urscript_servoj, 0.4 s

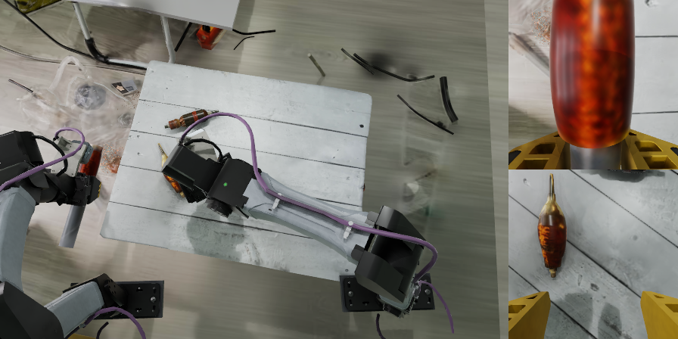R joints 61 116 96 -45 12 33, 262 97 120, 38 25 -89, 45 -89 -6, 65. L joints 21 79 49 -49 11 31, 250 371 81, 24 -11 -96, -20 -98 6, 29. Camera 60 6 874, 27 -2 -96, -3 -100 1
servoj([1.0729, 2.0212, 1.6686, -0.7940, 0.2148, 0.5742]) # right
rq_move(77) # right
servoj([0.3604, 1.3768, 0.8527, -0.8551, 0.1916, 0.5359]) # left
rq_move(176) # left

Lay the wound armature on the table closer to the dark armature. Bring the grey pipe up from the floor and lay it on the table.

servoj([0.9850, 1.7822, 1.3419, -0.5741, 0.1405, 0.4258]) # right
rq_move(0) # right
servoj([0.2044, 1.2973, 0.8029, -0.8704, 0.1414, 0.3495]) # left
rq_move(255) # left
